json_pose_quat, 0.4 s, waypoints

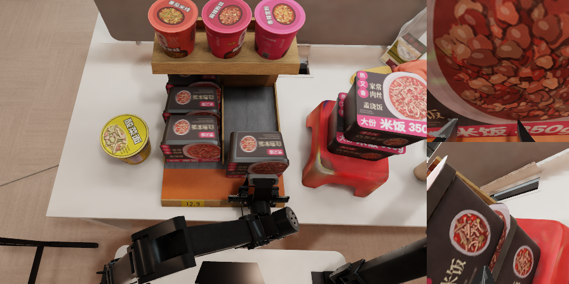R 376 -488 276, 75 60 -28, 28 -67 -69, 0. L 285 -72 71, 92 4 -39, 2 -100 -5, 43. Camera 60 46 873, 39 1 -92, 3 -100 0
{"right": {"position": [0.376, -0.488, 0.276], "rotation": [0.402, -0.800, 0.049, -0.443], "gripper": 0.000}, "left": {"position": [0.285, -0.072, 0.071], "rotation": [0.026, -0.833, 0.005, -0.552], "gripper": 0.043}}

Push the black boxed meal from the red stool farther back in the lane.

{"right": {"position": [0.375, -0.486, 0.279], "rotation": [0.407, -0.796, 0.048, -0.446]}, "left": {"position": [0.317, -0.071, 0.075], "rotation": [0.031, -0.829, 0.006, -0.559], "gripper": 0.044}}
